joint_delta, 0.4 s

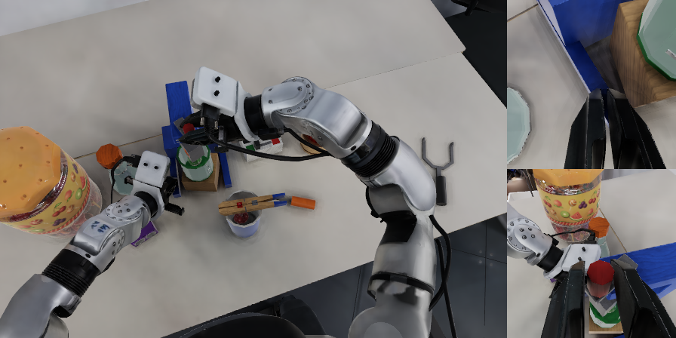R joints -86 -53 36 8 63 52 38, 358 -14 242, 33 84 -43, 93 -37 -1, 17. L joints -77 49 -76 13 -82 27 6, 387 48 31, 57 -48 -67, -64 -76 1, 2. Camera 90 -20 680, 37 -14 -92, -35 -94 0

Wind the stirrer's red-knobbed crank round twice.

R480499533620426426616486 L502498496504496509497499
